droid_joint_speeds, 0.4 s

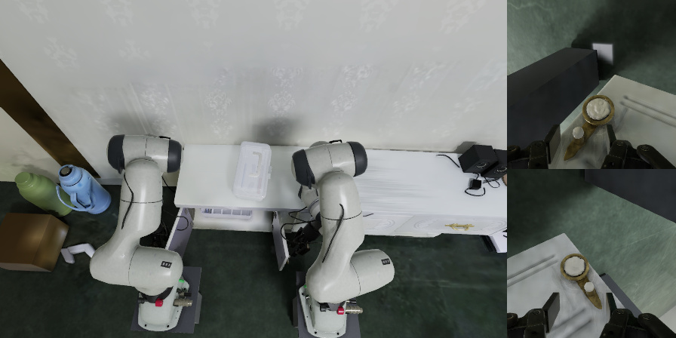R joints 17 50 -14 -142 71 130 29, 203 -219 194, -45 53 -72, -86 -3 52, 54. L joints -3 55 18 -135 -48 136 -28, 187 371 171, -52 -39 -76, 84 -11 -53, 54. Camera -177 -12 1565, 51 0 -86, 4 -100 3

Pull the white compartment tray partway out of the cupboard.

[0.08, -0.64, -0.13, -0.46, 0.11, 0.16, -0.09, 0.38, 0.03, -0.32, 0.13, -0.08, 0.25, -0.11, 0.17, 0.39]
